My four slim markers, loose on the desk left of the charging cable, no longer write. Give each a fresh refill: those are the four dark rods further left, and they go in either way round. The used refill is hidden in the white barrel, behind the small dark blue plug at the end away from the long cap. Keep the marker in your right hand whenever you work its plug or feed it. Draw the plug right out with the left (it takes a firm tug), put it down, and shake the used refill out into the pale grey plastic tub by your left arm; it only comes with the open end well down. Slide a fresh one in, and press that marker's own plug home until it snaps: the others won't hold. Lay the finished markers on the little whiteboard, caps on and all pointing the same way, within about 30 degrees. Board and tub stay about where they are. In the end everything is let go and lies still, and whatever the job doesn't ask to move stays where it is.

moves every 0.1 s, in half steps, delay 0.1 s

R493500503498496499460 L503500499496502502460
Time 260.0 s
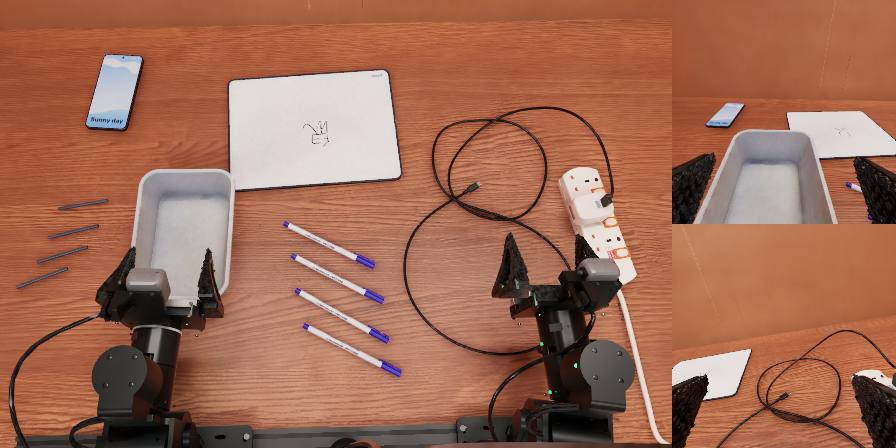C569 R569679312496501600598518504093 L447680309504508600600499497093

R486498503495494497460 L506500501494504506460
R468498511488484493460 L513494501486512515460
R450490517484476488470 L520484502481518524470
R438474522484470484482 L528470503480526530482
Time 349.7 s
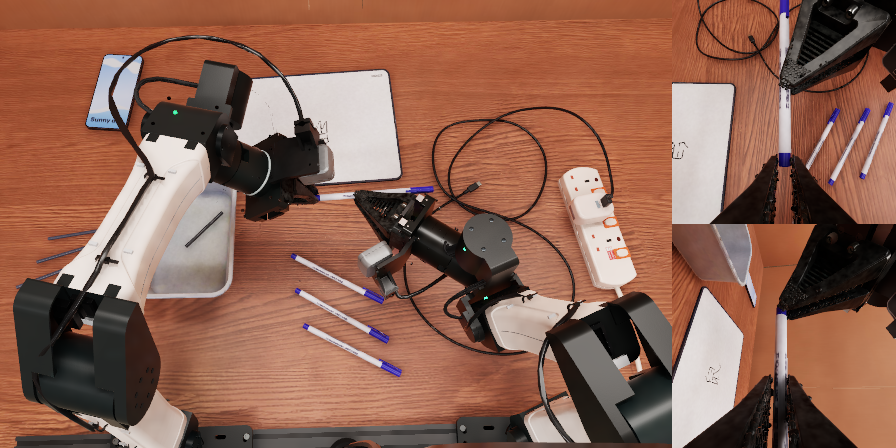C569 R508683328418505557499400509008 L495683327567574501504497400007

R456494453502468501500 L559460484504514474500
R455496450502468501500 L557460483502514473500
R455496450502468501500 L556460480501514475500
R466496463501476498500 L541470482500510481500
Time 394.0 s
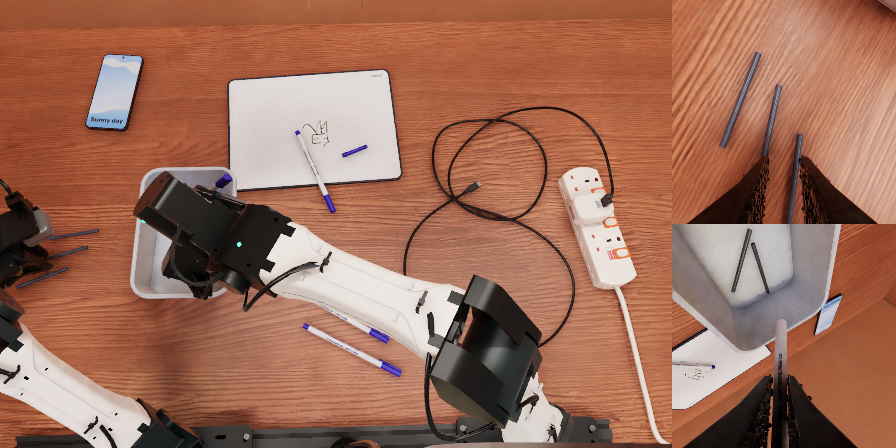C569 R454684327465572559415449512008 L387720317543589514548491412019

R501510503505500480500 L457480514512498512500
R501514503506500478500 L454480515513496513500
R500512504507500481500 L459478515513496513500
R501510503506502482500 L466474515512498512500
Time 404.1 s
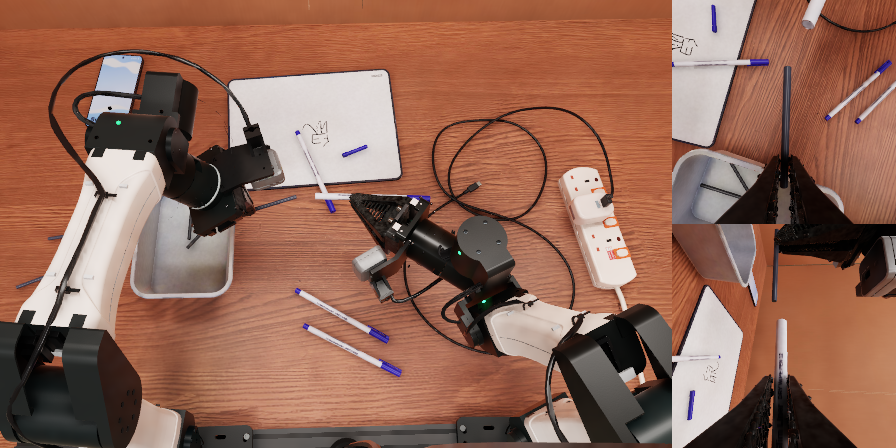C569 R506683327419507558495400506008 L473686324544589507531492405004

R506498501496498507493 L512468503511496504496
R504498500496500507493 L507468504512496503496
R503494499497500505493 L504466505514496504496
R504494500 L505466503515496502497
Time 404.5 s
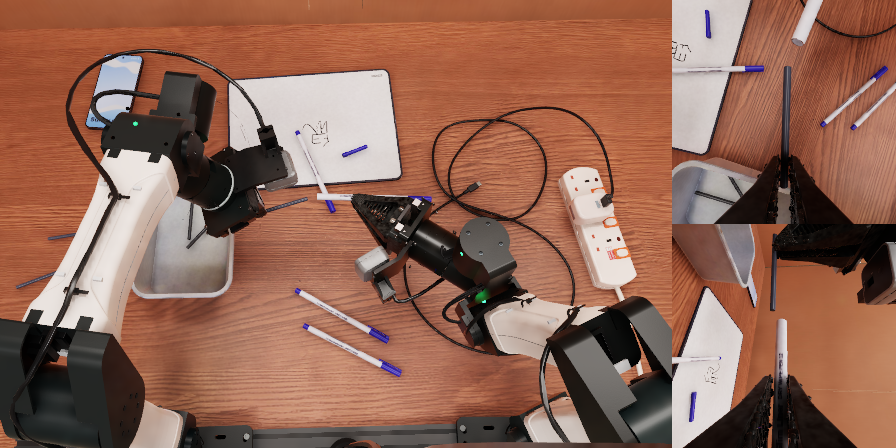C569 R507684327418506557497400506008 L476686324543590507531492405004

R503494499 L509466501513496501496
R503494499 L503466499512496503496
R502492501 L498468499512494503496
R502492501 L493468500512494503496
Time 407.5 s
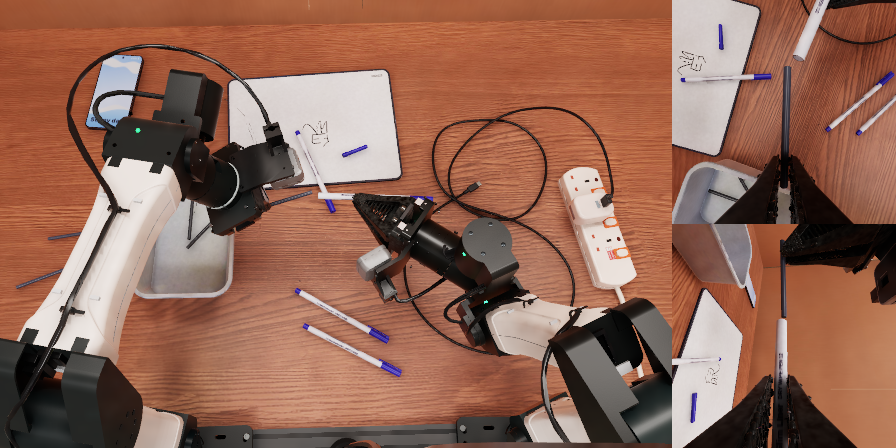C569 R507683327418505557499400507008 L478683324542590513531499405004

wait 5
L505498499
L508498498498502499497
L511498497498504499496
L512500495
L512500495
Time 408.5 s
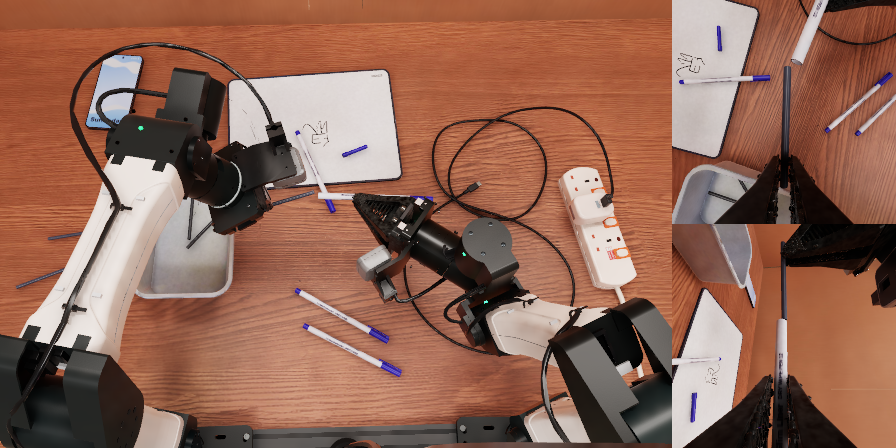C569 R507683327418505557499400507008 L479683324542590512530498405004

L510500494500504500497
L510500494
L509500496
L508500495
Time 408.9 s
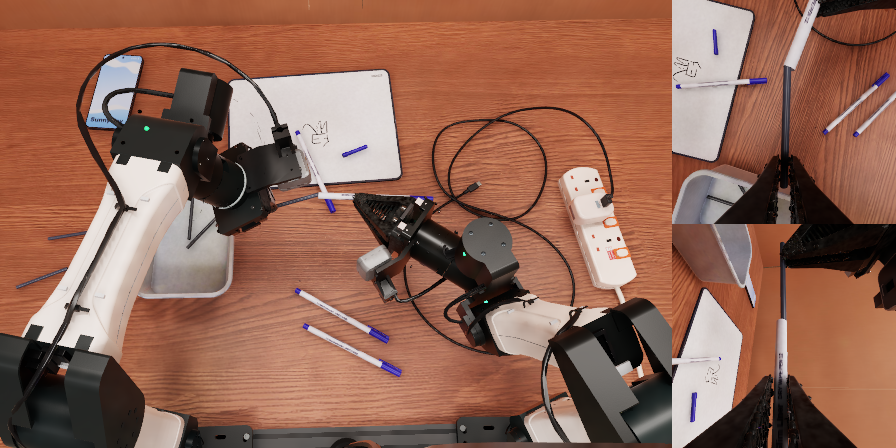C569 R507683327418505557499400507008 L480683324542590511529498404004

L508500495501502498497
L508500495
L509500493
L509500493
L508500495
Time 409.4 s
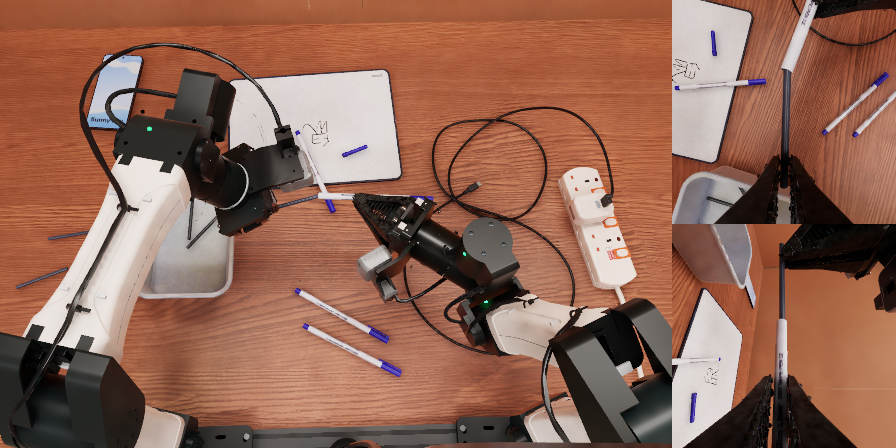C569 R507683327418505557499400507008 L480683324542590511528499404004

L508500495
L508500495
L506500494
L504500493
L504500493
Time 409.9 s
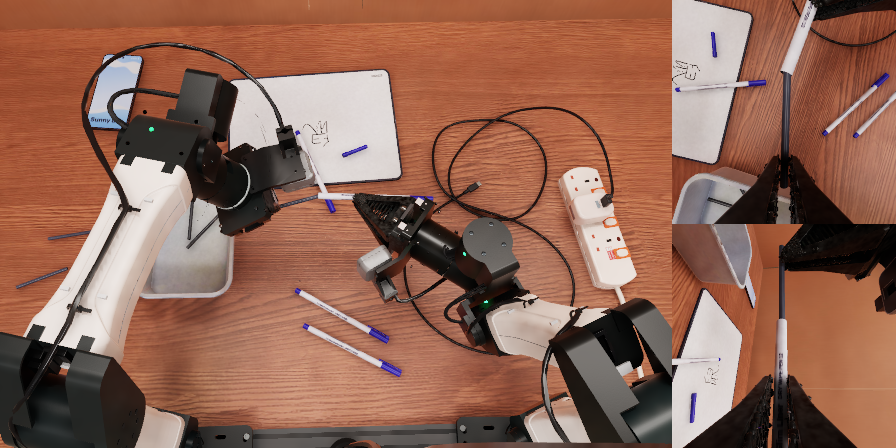C569 R507683327418505557499400507008 L481683324542590511528499404004

L504500493
L502498492
L501498494
L503498495
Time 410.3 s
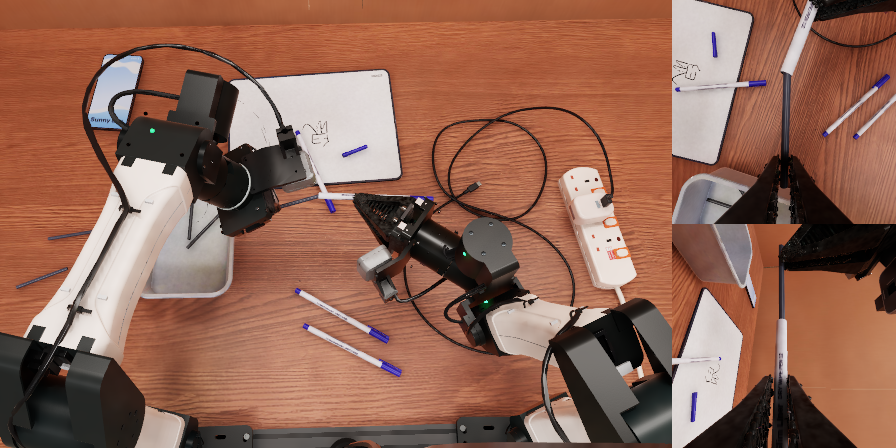C569 R507683327418505557499400507008 L481683324542590512529499404004

L503498495
L502498497
L502498497
L502498497
L502498497
L502498497
L504498498
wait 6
L502500504498510499497
L501500510498518499497
L503498518499528497497
R501502505 L508502526499534497497
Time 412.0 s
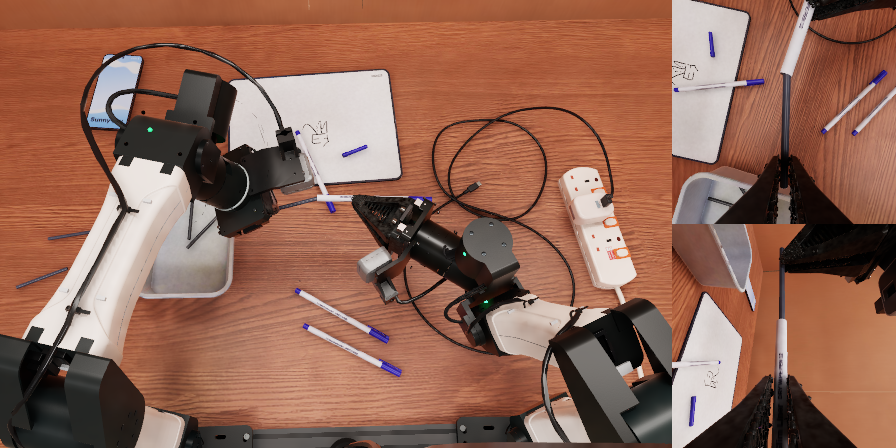C569 R507683326417505555499400507008 L481682323542590510525499403004

R503502507 L510502529500538496497
R503502507 L512502530502538497497
R503502507 L516504528501534494497
R503502507 L517504526500530496497
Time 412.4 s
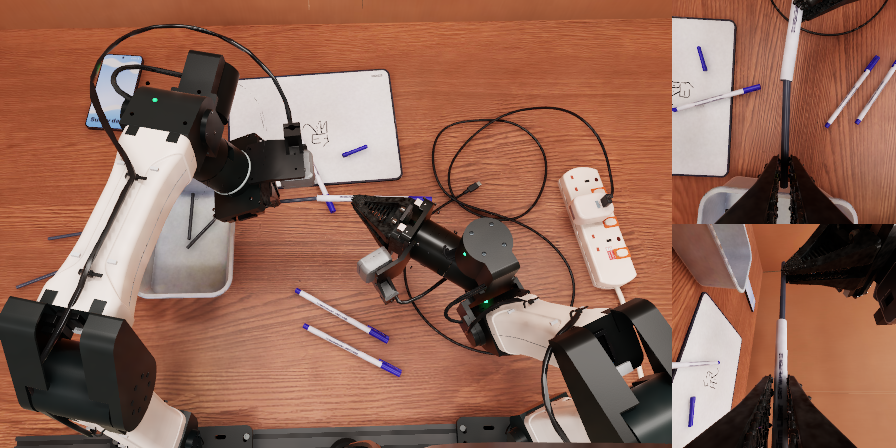C569 R507683326417505555499400507008 L481682326543590501507498400004

R503502507 L517504522501522498497
R503504507 L519504518503516499497
R502504504 L525504513502508501497
R504504505 L532504509
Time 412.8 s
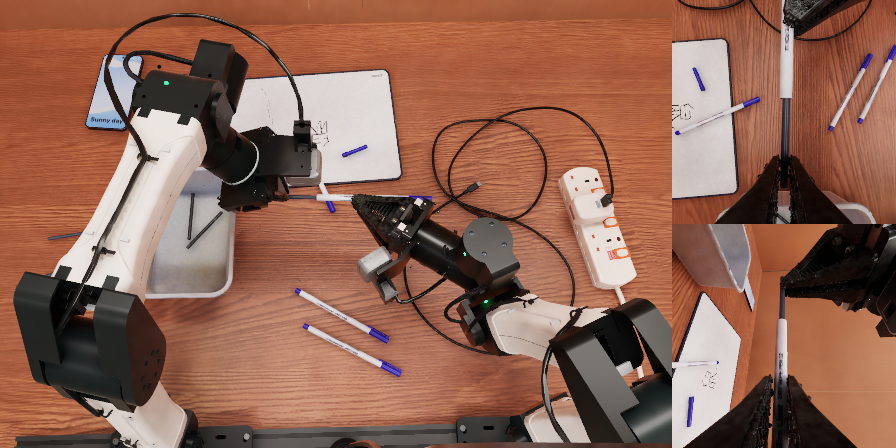C569 R507682326417504555499400506008 L484682327545589497496499400004

R504504505 L540504507
R504504505 L543504507
R502504504 L541504506
R502504504 L536504505
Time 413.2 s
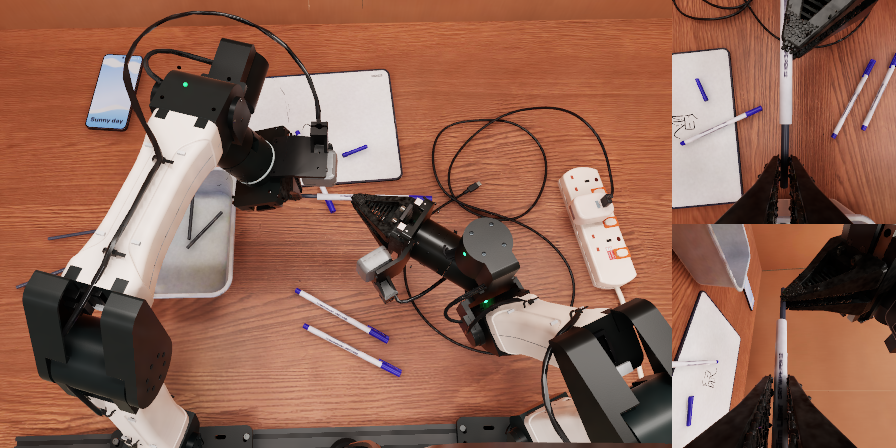C569 R507682326417504556499400506008 L489682328544590498495501400004

R502504501 L526504504494500499516
R502504501 L521504503495500497516
L514504508496498500511
L496510519500494504500
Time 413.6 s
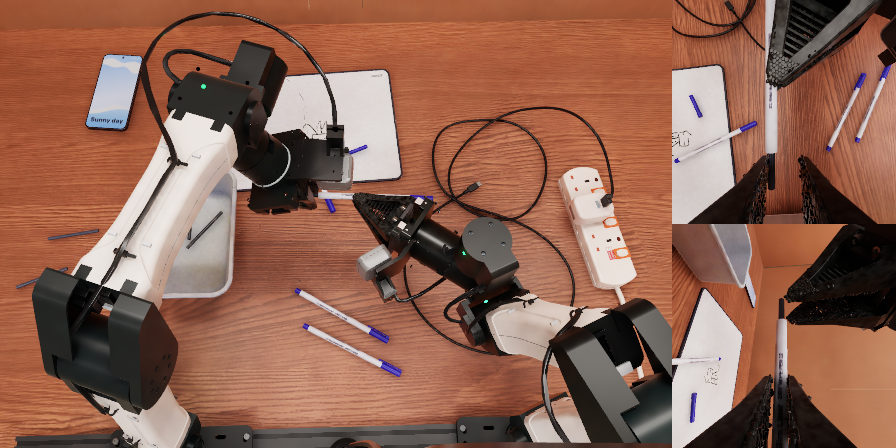C569 R507683327419505558499400507008 L495681325547588495491499400018

R495500492 L482514526501492510500
R493500491500494500493 L478516529502490513500
R495500492500494500493 L464514530502490513500
R497500493 L452512522500492512500
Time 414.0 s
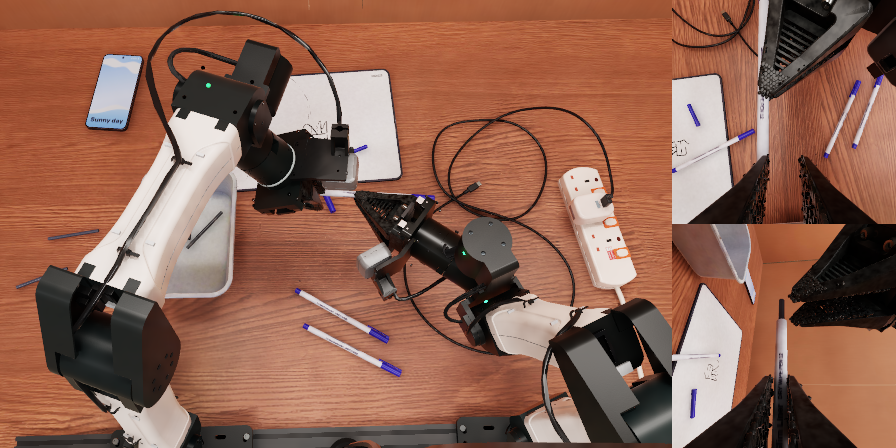C569 R508683328419505559499400507008 L496681325548587494491498400018

R497500493 L427506522502492508500
R496500495 L411502524503496507500
R498500496 L412500522504498505500
R498500496496498502493 L450520538506496501500
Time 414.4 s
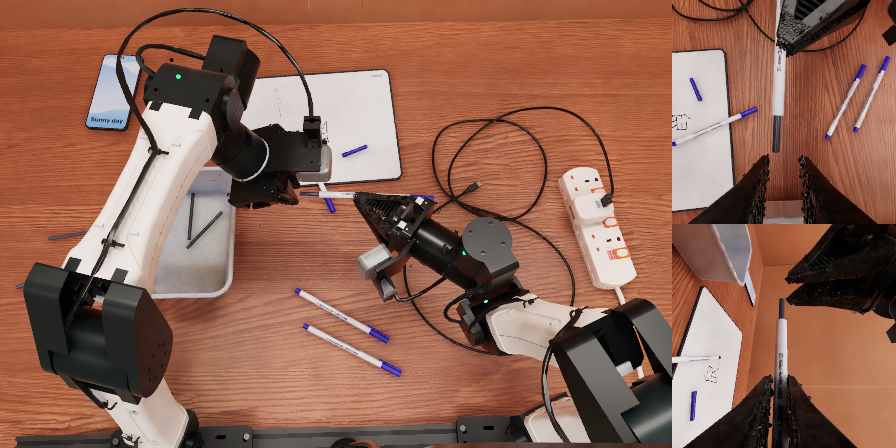C569 R507683327418505558499400507008 L486681328547588494496496400018

R498500499495500504493 L485544552508490498500
R500500500492500505493 L505564561504484493500
R502500501492500505493 L504556533494484494500
R500500500487500511493 L512562523489482496500
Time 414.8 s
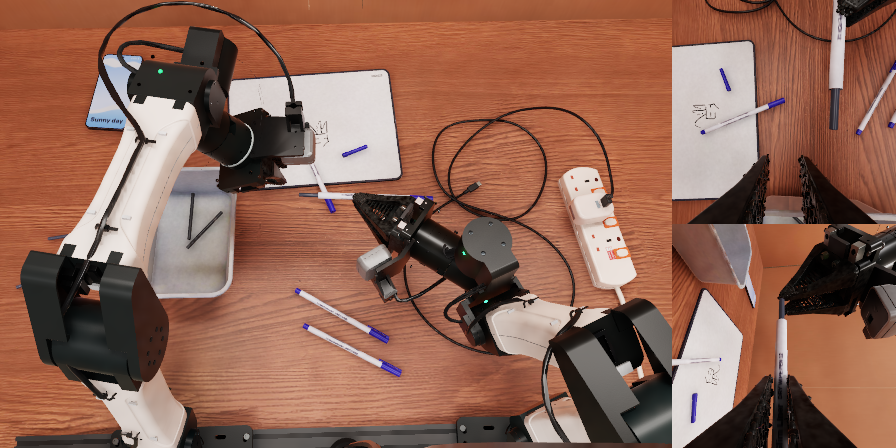C569 R507683327418505557499400508008 L483685337549587503500504400018

R500500500480502514493 L518564532492478493500
R502500501475502518493 L525576540492474490500
R502500501479502516493 L517568519485478494500
R502500501476502516493 L525566517484478493500
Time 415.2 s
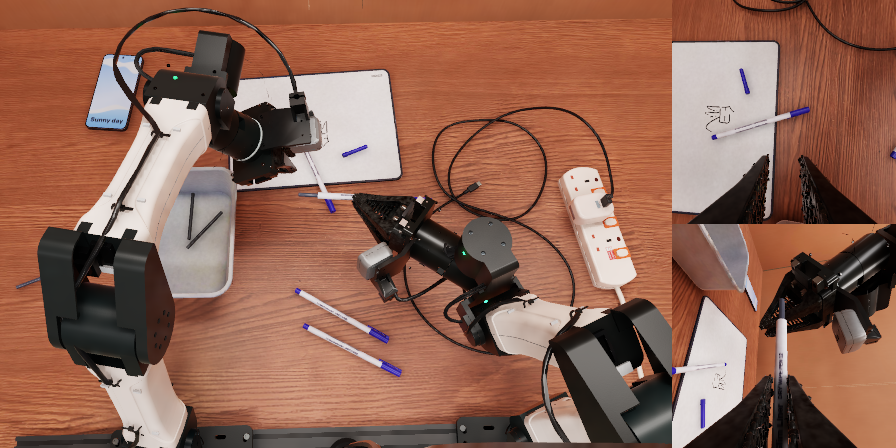C569 R507683327418505557504401516008 L486693345553584510510506401018

R502500501473502519493 L532566528489478491500
R502500501471502522493 L540574535489474491500
R502500501475502518493 L527568514484480495500
R502500501473502519493 L527568514485478494500
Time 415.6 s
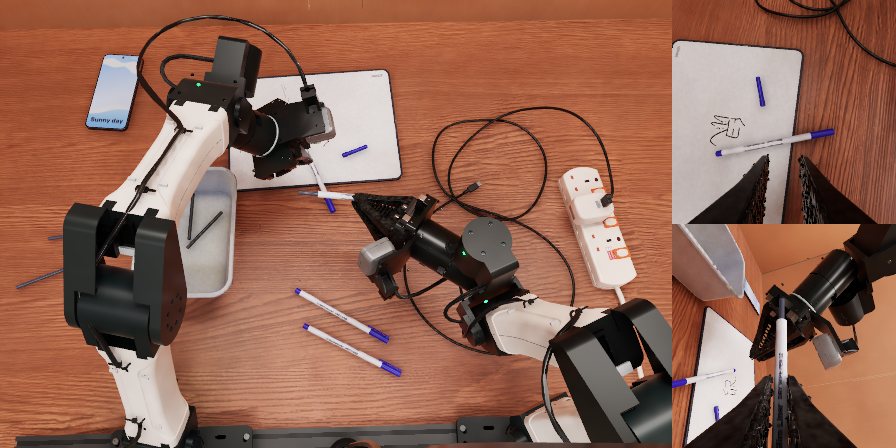C569 R507683327418505557512404526008 L492700353556581515519505402018

R502500501473502519493 L531564523491478492500
R502500501472502520493 L532568524488476493500
R502500501475502518493 L525568508484480495500
R502500501475502518493 L519560507486482496500
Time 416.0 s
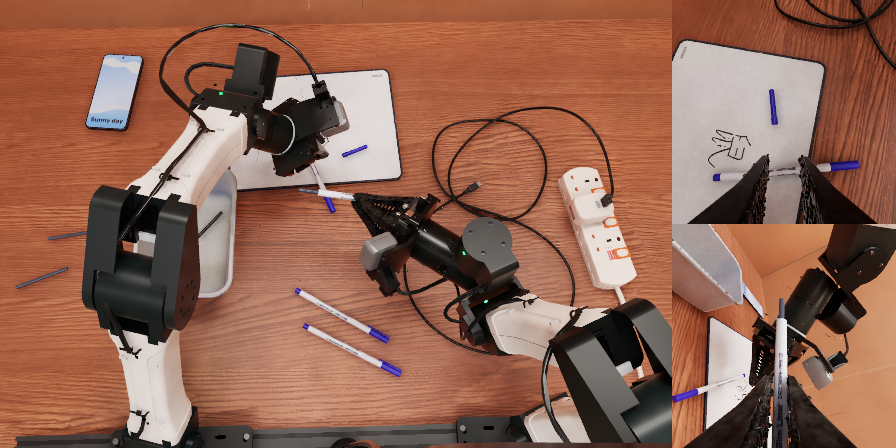C569 R507683326418505557520409537008 L498707359559578521528504404018

R502500501476502516493 L515550506488484497500
R502500501476502516493 L513548505489486498500
R502500501479502516493 L511544504491488499500
R502500501481502512493 L509538505493488500500
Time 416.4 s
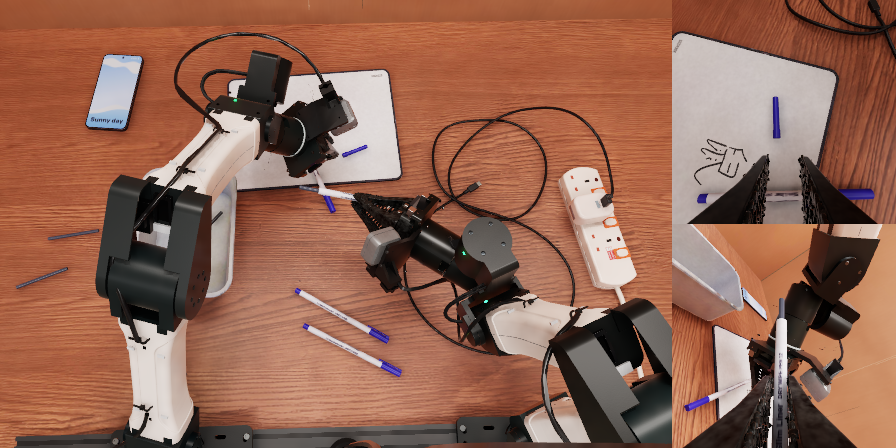C569 R507683326418505557526415545008 L501712361560577522534501406018

R502500501484502511493 L505534503493490500500
R502500501479502516493 L504534505495490501500
R501498503474502520493 L504534505495490501500
R502498501471502522493 L506534506495490501500
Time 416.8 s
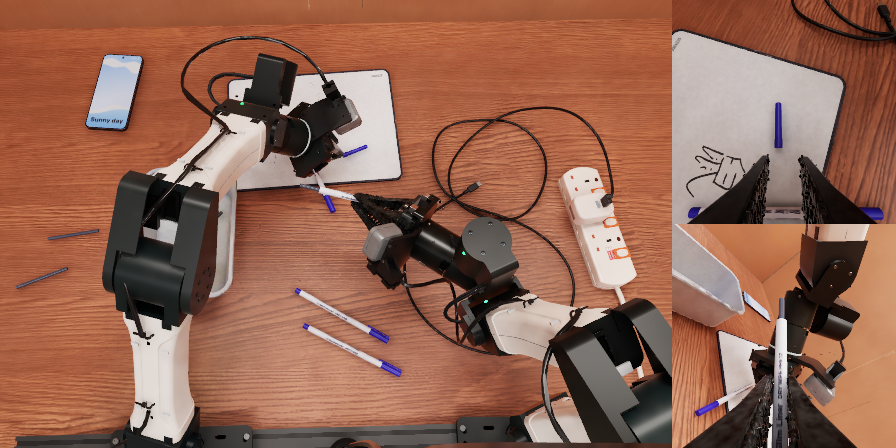C569 R507683326418506557531420552008 L503714363561576524537499407018

R502498501476502516493 L501530503496492502500
R502498501472502520493 L497526501495494504500
R501498503467502524493 L496522500497496505500
R501498503464502525493 L494522499497496505500
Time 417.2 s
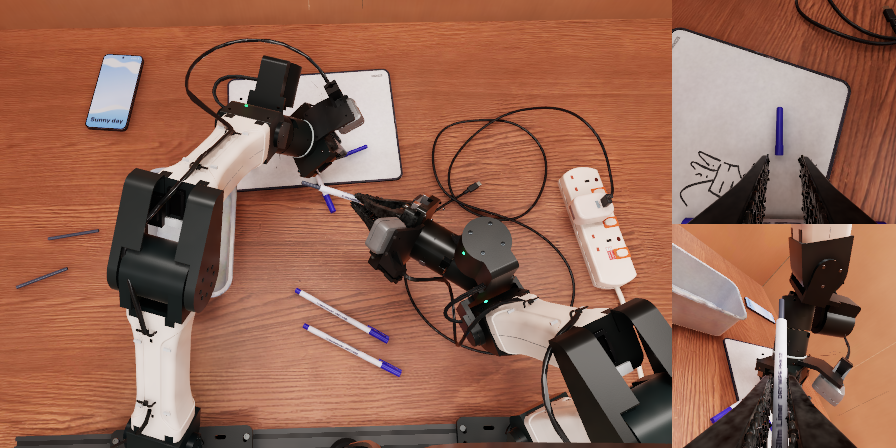C569 R507683326418506557537430561008 L504715364561576524539498408018

R501498503466504526493 L494520499497496505500
R501498503472504520493 L494520499497496505500
R502498504479502516493 L496518500498496503500
R502498504487502511493 L496514500
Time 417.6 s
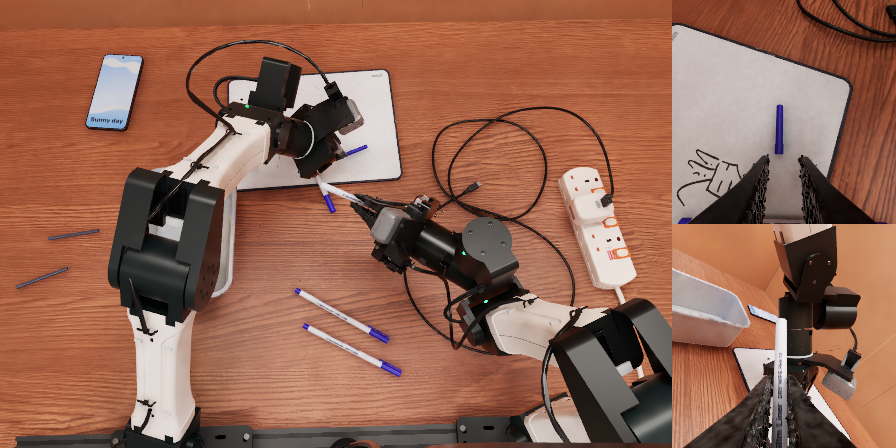C569 R507683326418506557544444570008 L504716364560576524539498408018

R501500503491502507493 L497510498
R502498504495502504493 L498508496
R501498503 L499508495
R502498504 L499504497
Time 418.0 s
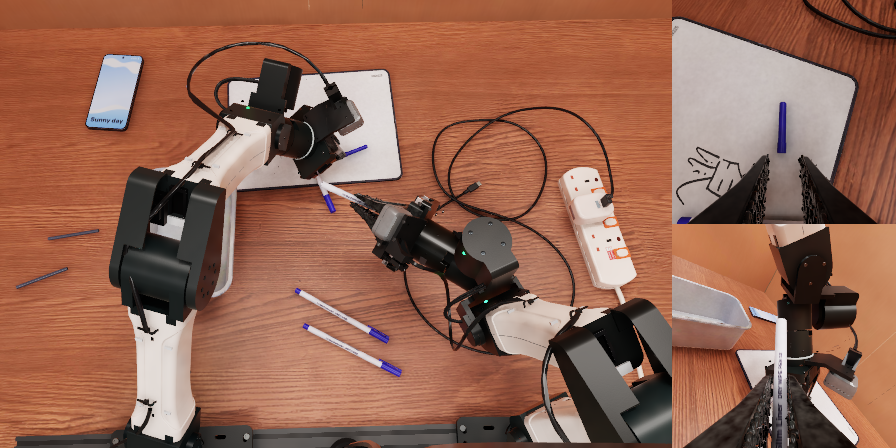C569 R507683326418506557546447572008 L503717364559577525540498409018

L499504497
hold
hold
hold
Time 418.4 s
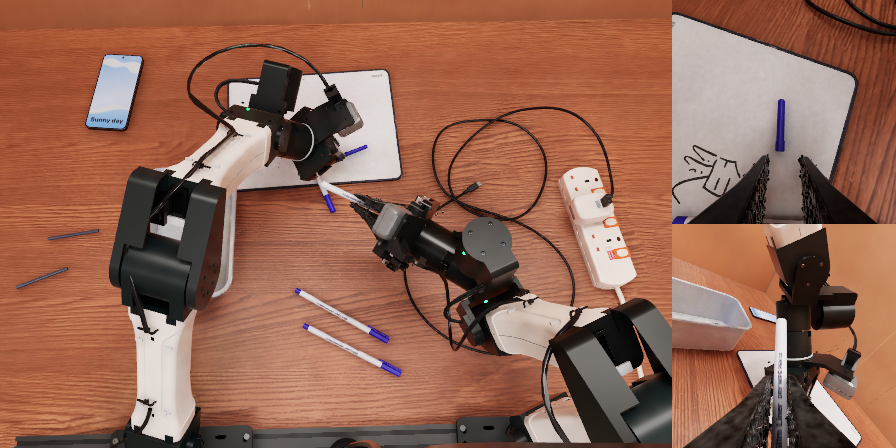C569 R507683326418506557546449572008 L503718364559577524540498409019

hold
R501500503504502498493 L504508505
R502498501508502495493 L507514509500502500500
R500498500508500495493 L506514506
R500498500515500490493 L508508510
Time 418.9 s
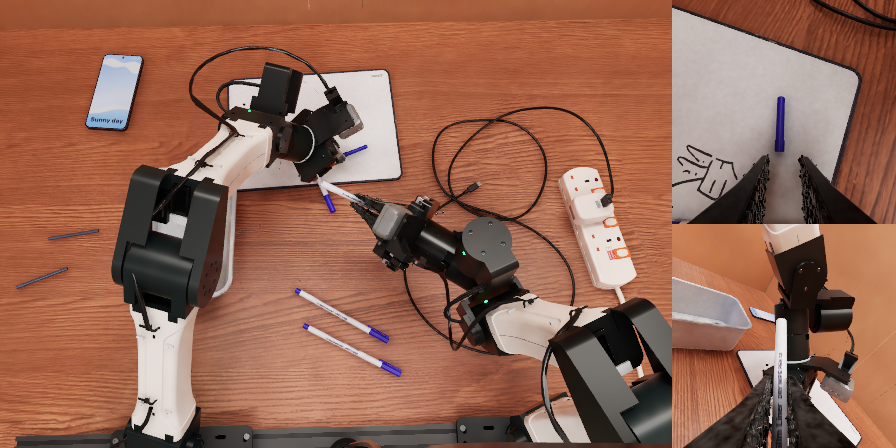C569 R507683326418506557546448572008 L503721363559578523540497409019

R500498500519500488493 L508498514
R500498500523500486493 L509500517505504499500
R500500500520500486493 L507498516
R500500500526500480493 L507498516505502499500
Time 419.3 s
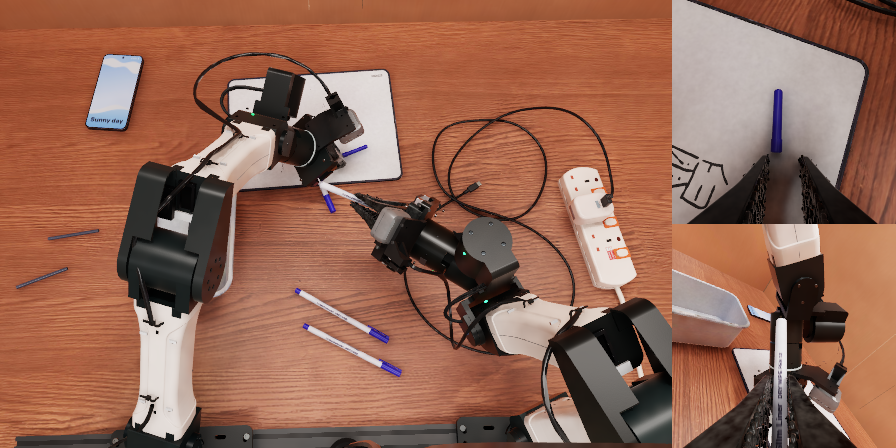C569 R507683326418505557543441568008 L504724363559578522540496409019

R500502500532500477493 L505502515505502499500
R500500500528500480493 L505504512
R500502500526500480493 L504504509
R500502500525500482493 L503504507
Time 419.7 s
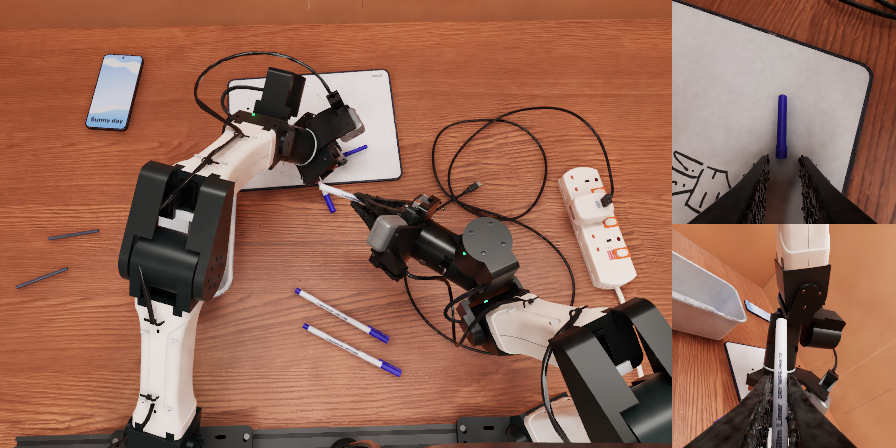C569 R507683326418505557538430561008 L504724364559577523540497408019

R500502500521500484493 L503504507
R500502500517500487493 L503504507
R500502500512500491493 L501502505
R500502500509500493493 L501502505
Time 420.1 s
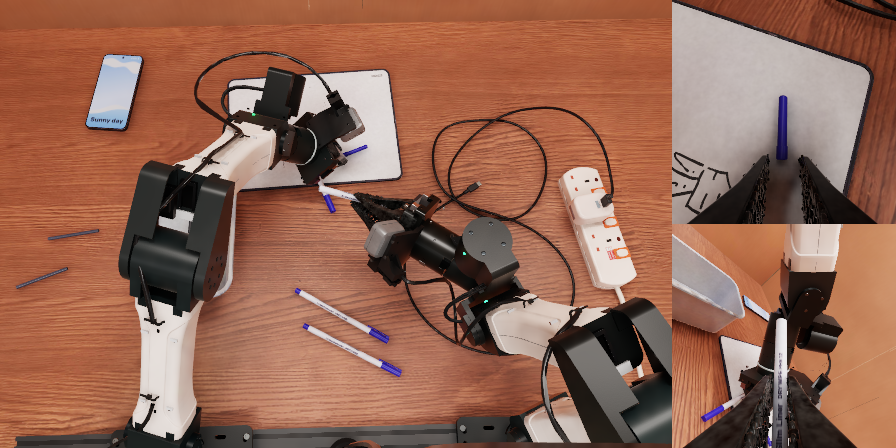C569 R507683326418505557533423555008 L504724364560577523540497408019

R500502500506500494493 L501504505
R500500500505500496493 L501504503
L501502503
L501504503
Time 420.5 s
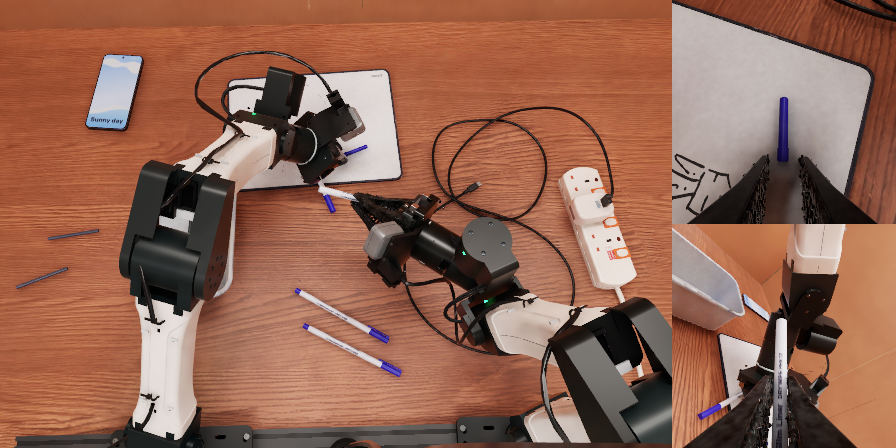C569 R507683326418505556531421553008 L504724365560577524540497408019

L501502503
hold
hold
hold
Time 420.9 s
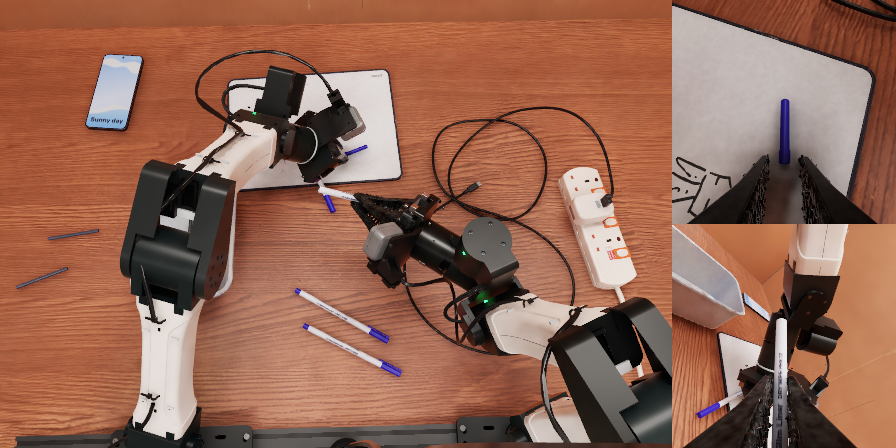C569 R507683326418505556531420552008 L505724365560576524539498408019

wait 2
R500498500500500500505 L498502499499500502495
L498502499499500502495
L498502499499500502492
R500496500 L499502497499500502493
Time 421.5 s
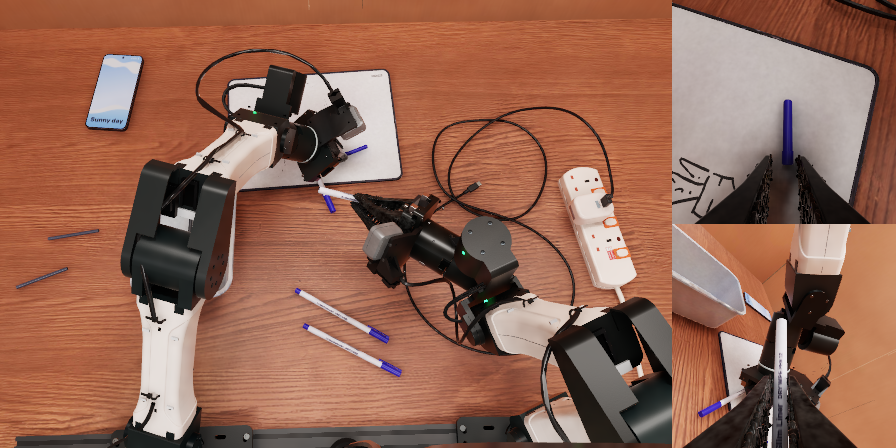C569 R507683326418506556530421553008 L505724366559577524539499408013

L500502496498500499495
L500502496498500499495
L500502496498500499495
L500502496498500499495
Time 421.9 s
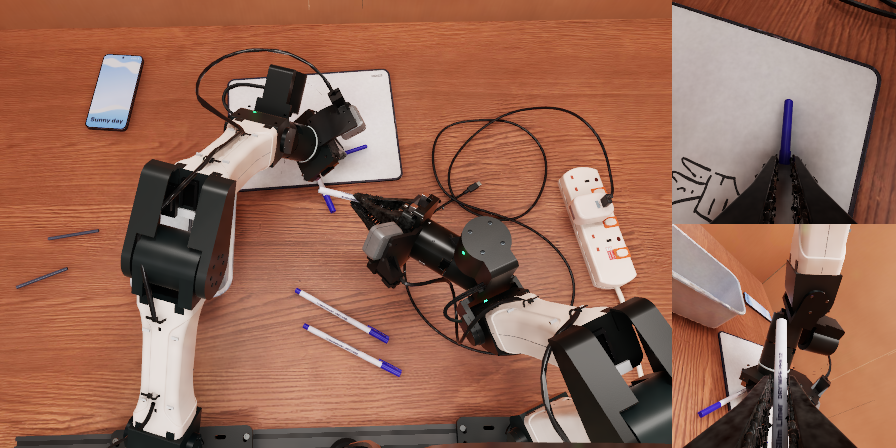C569 R507683327418506556530420552008 L504724366559577524539499408007

R500498500504500498500 L500490496501500498505
R500498500507500497500 L500478496
R500498500515500490500 L494450487505502496500
R500500500522500487500 L490422482509502493500
R500500500522500487500 L489414484510502494500
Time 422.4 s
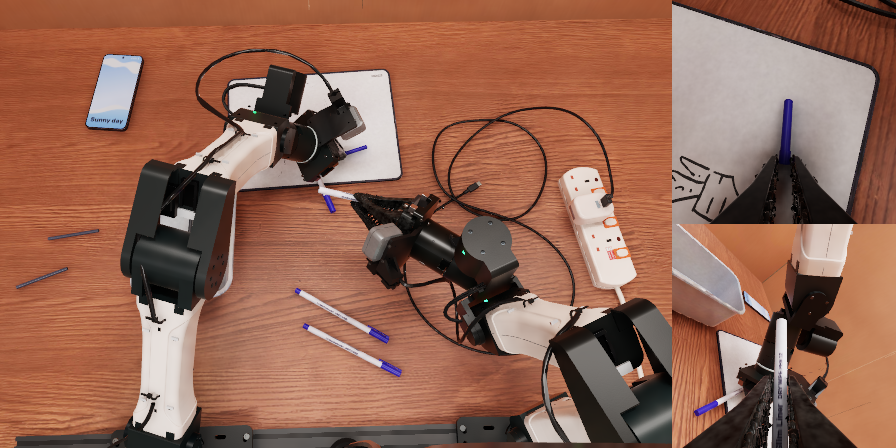C569 R507683327418506557528418549008 L504724364559578523539498408007

R500500500523500486500 L482392487512504491500
R499504497525498482500 L473374486514504488500
R499504497526498480500 L472364481515506486500
R499504497528498480500 L466362480516506484500
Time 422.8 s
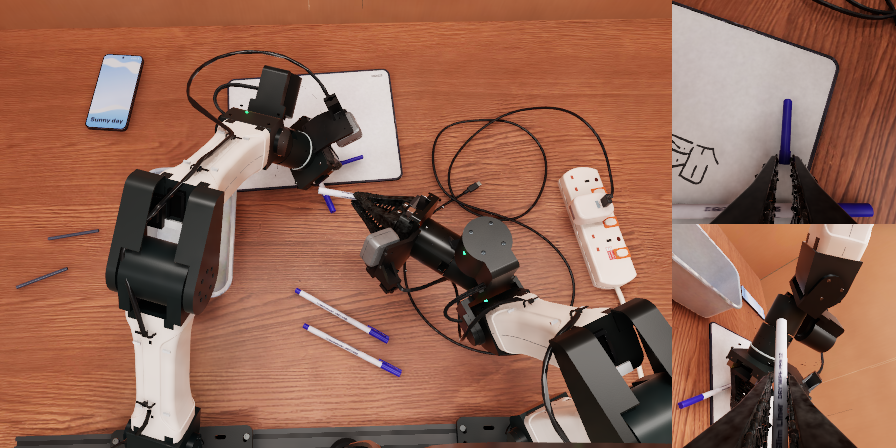C569 R507683327418505557522411539008 L502717358559579519537494407007

R499504497528498480500 L464368474516506484500
R499504497528498480500 L466376471516506484500
R499504497527498481500 L466382463515506486500
R499504497526498480500 L463386457516506489500
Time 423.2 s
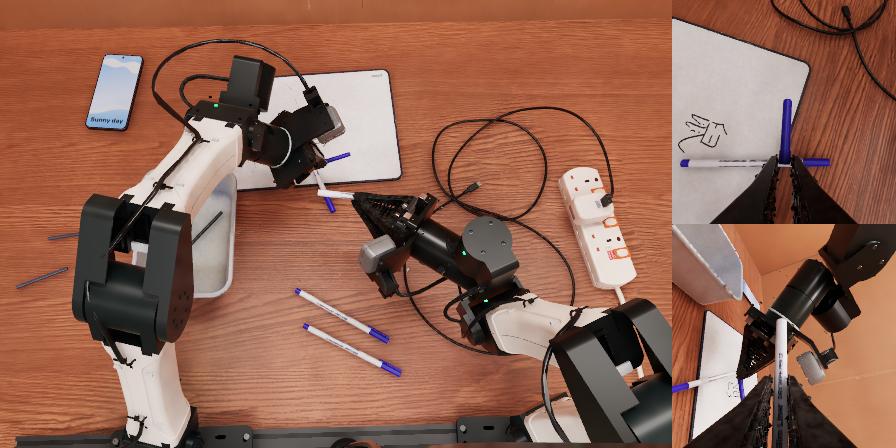C569 R507683327418505557513405527008 L496705352561577517536493407007

R499504497525498482500 L461392456517508491500
R499504497521498484500 L459400452518508492500
R499502497520500486500 L456408448517506494500
R499502497516500489500 L456416446517506494500
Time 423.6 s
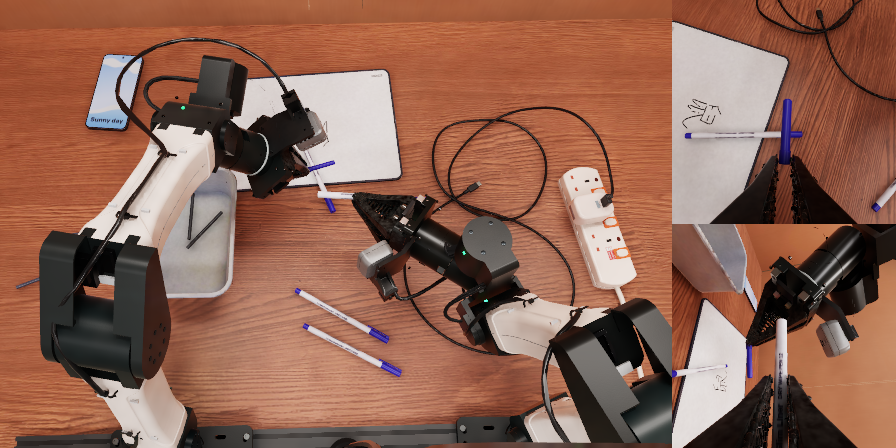C569 R507683327418505557505401515008 L489695343562577515534492406007

R499502497512500491500 L459422448517504494500
R499502497509500493500 L464432451517504494500
R499504497508500495500 L470440457517504494500
R499504497505498496500 L476446467516502493500
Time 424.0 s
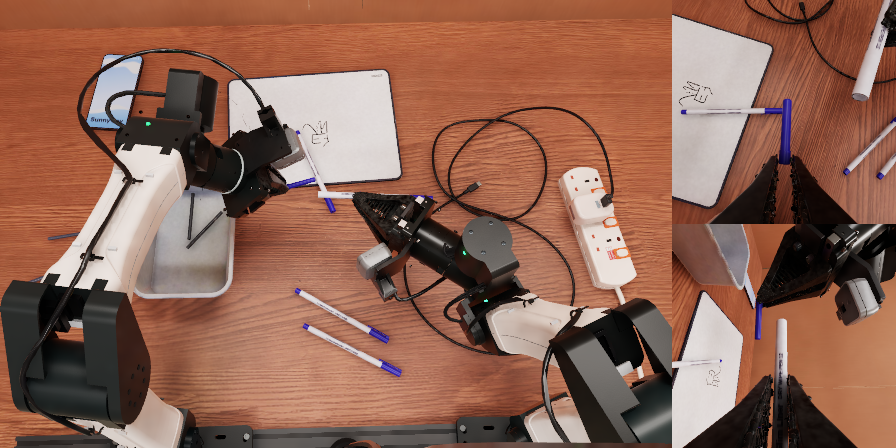C569 R507683327418505557500400509008 L483689334561578515533492406007

R499504497 L487450471516502493500
R498504496 L496454475515502495500
R498504496 L501456475513502494500
R499504497 L502458478513500494500
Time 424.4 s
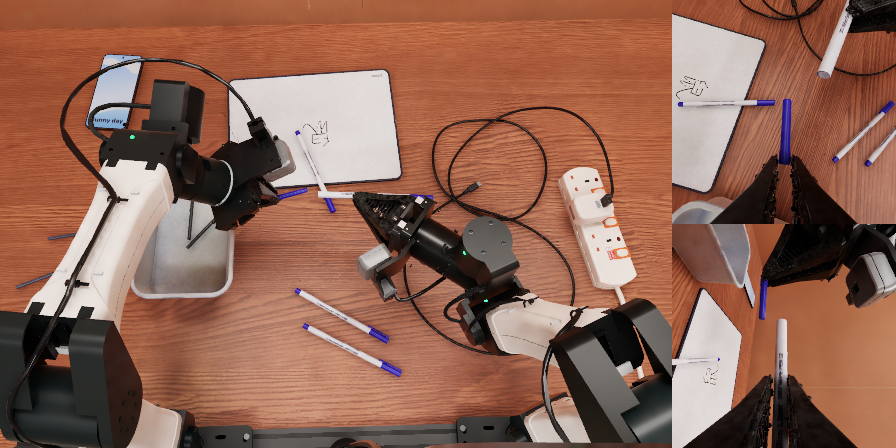C569 R507682327418505557499400507008 L480687329561578515532493405007

R499504497 L502460480513500494500
R499504497 L506462485513500494500
R499504497 L513464489513498494500
R499504497 L515466490511498493500
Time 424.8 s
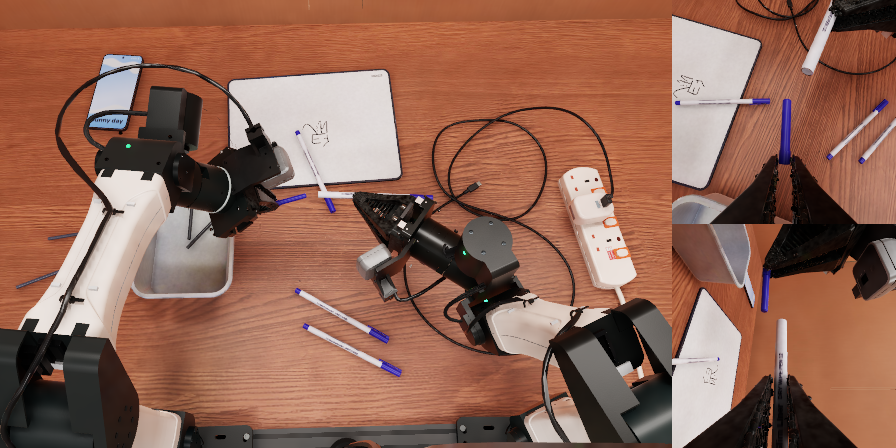C569 R507682327418505557499400507008 L480686326561578515532494405007

R501504498 L510464494511498493500
L504464500513498494500
R499504497 L503464502513498494500
L502464501513498494500
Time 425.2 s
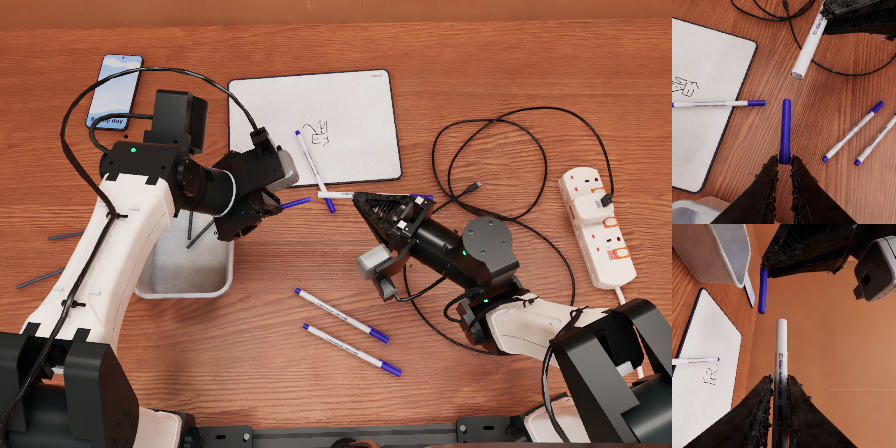C569 R507682327418505557499400507008 L482687325561578515531493405007

L502464501513498494500
L503468499510498494500
L503480499505498496500
L503494499
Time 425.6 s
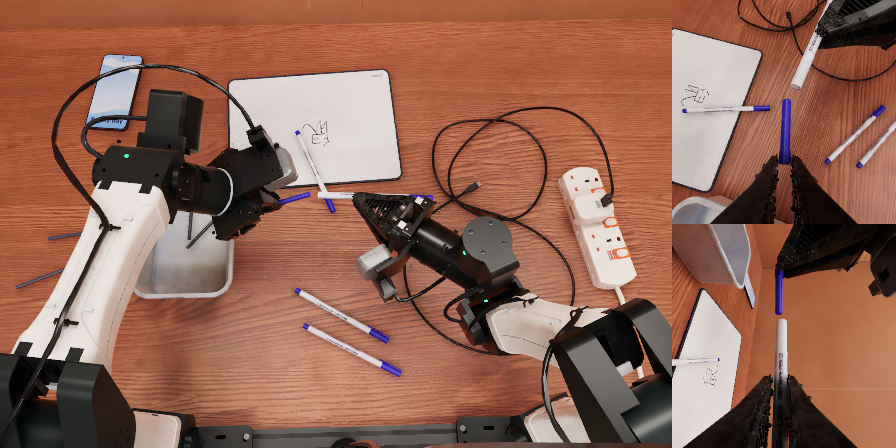C569 R507682327418505557499400507008 L482683325562576519532498405007

hold
hold
hold
hold
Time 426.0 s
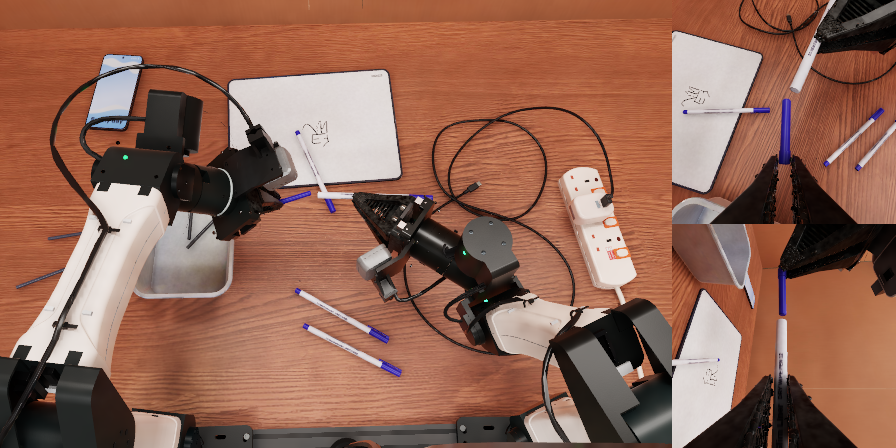C569 R507683327418505557499400507008 L482682325563576519533497406007

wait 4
L503498502
L505498503
L505498503
L504498505
L502498504
L502498504
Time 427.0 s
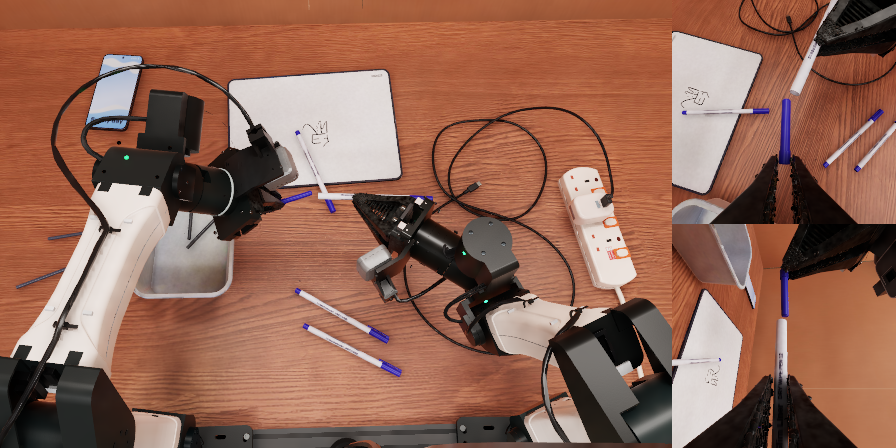C569 R507683327418505557499400508008 L483682325563575519533497406007

L502498504
L502498504
L502498504
L501498505
L500498504
L500498504
L500498504
L500498504
L500498504
L500500504
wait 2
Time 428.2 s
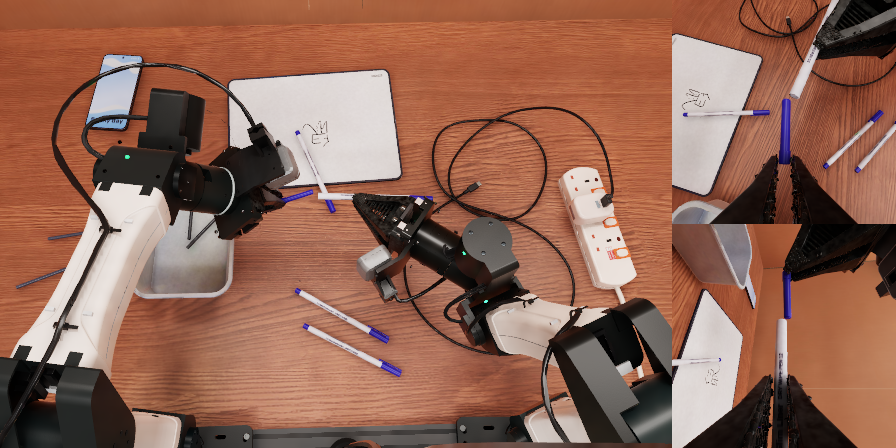C569 R507683327418505557499400508008 L483682326563575520532498405007

hold
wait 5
L500502500
L500504500
hold
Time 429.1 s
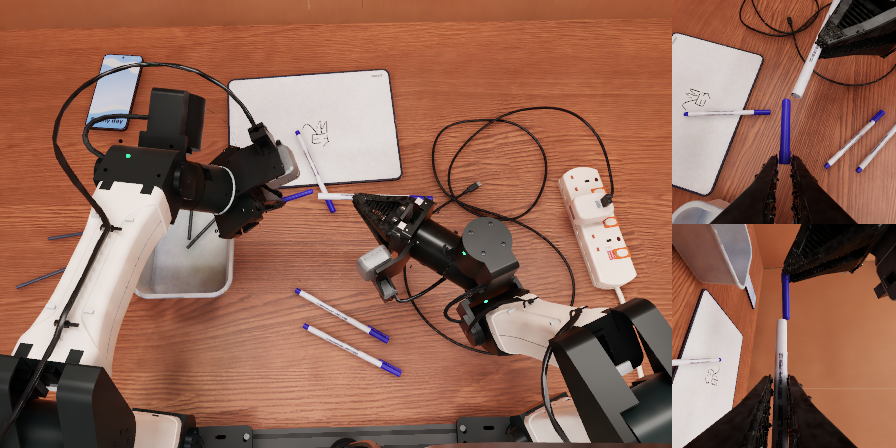C569 R507683327418505557499400508008 L483682326563575520533498405007

L501504498
L499504497
L499504497
L499504497
L499504497
L499504497
L499504497
L499504497
L499504497
L499504497
L499504497
L499502497
L499504497
hold
L499504497
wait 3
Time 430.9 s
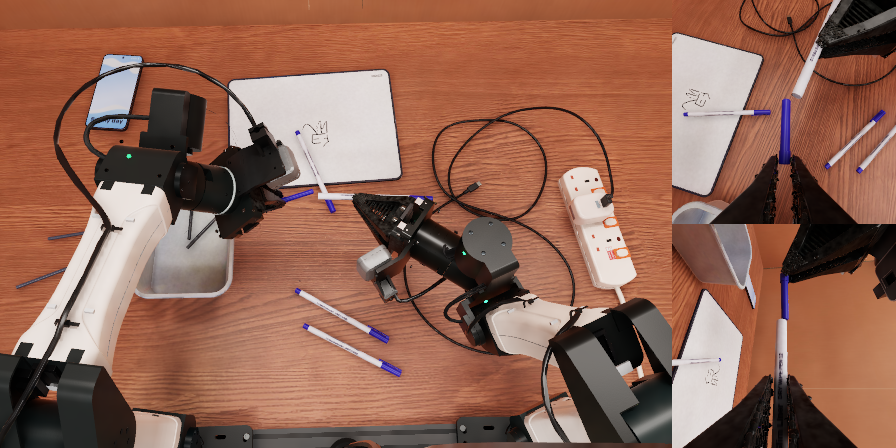C569 R507683327418505557499400508008 L483682326563575520533498405007

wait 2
L504498498
L508500495500502500500
L510498494
L512498495502504501500
L512496495
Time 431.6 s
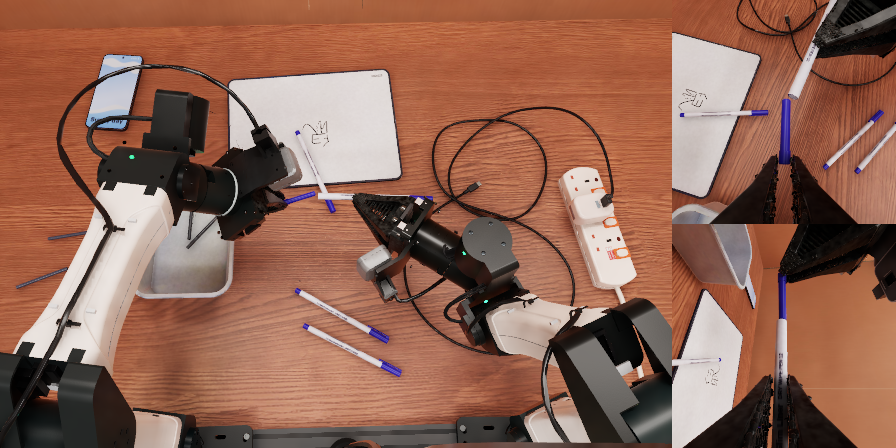C569 R507683327418505557499400508008 L484683325563576519532497405007

L510498494
L508496495500502500500
L508496495501504498500
L508494495
